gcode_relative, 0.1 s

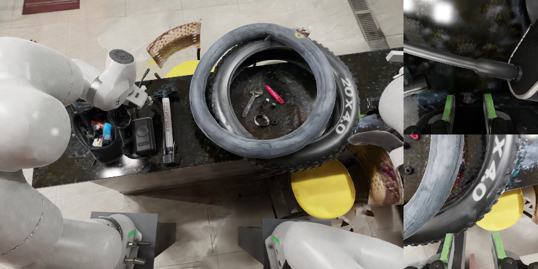R 356 -452 295, 17 0 -99, -1 -100 0, 44. L 425 350 19, -20 31 -93, -85 -52 1, 36. Camera 67 -5 907, 33 3 -94, 4 -100 -1

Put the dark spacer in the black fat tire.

T1 G91 G1 X0.0 Y0.0 Z0.0 A0.0 B0.0 C0.0 S44.2
T2 G91 G1 X0.0 Y0.0 Z0.0 A0.0 B0.0 C0.0 S35.7
